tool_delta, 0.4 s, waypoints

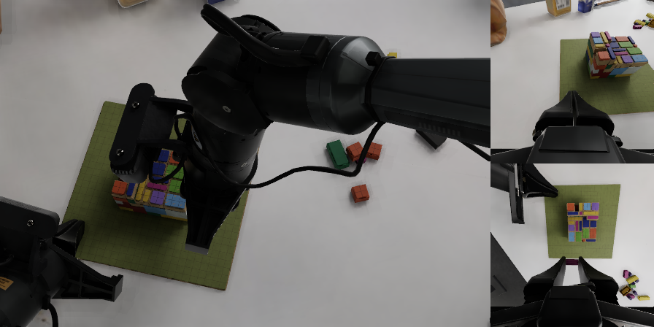R -46 595 231, -14 99 0, 23 3 97, 22. L -201 674 216, 22 68 70, 96 0 -29, 0. Camera 688, -2 92 40, 100 2 0

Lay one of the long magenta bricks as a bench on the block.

R503497496500501499490 L494500501500496500500
